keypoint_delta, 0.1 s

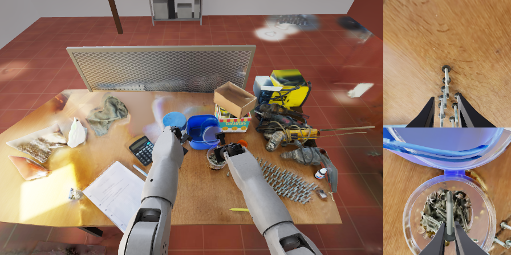R 140 852 524, -17 85 51, 95 0 32, 10. L -77 851 497, 5 100 6, 78 0 -63, 25. Base. Camera 952, -1 77 64, 100 1 0

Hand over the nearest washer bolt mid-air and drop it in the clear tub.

R494501505508502501488502495 L502500500502500497495499503 B500500500
